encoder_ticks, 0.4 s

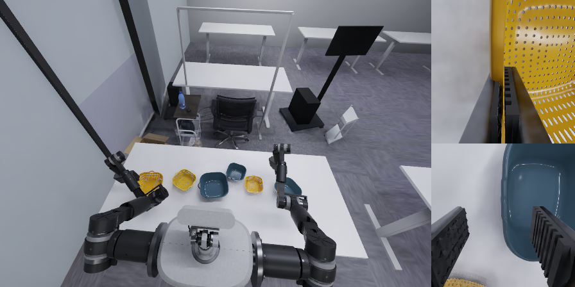R joints -46 82 92 -65 -17 114 42, 621 -470 126, -13 -33 -94, -80 -52 29, 44. L joints -127 -97 50 -97 17 129 34, 446 582 114, 5 -26 -97, 9 -96 26, 2. Camera -118 -30 1270, 66 5 -75, 9 -100 2
1525,2986,3092,1305,1852,3349,2525,44,601,950,2619,943,2241,3511,2440,2

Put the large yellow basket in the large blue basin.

1525,2986,3092,1305,1852,3349,2525,43,604,947,2750,942,2175,3483,2280,0
